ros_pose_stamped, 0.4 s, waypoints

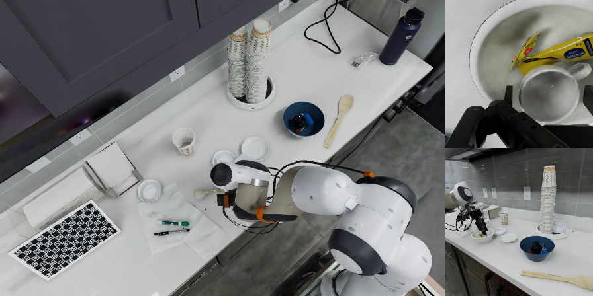R 529 25 50, 11 -35 -93, 68 70 -19, 77. Camera 202 323 1241, 36 -25 -90, -63 -77 -5
pose: {position: {x: 0.5287, y: 0.0249, z: 0.0496}, orientation: {x: 0.356, y: 0.916, z: -0.146, w: 0.114}}
gripper: {position: 0.0770}

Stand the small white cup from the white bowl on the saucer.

pose: {position: {x: 0.5318, y: 0.0223, z: 0.0454}, orientation: {x: 0.356, y: 0.915, z: -0.150, w: 0.112}}
gripper: {position: 0.0324}
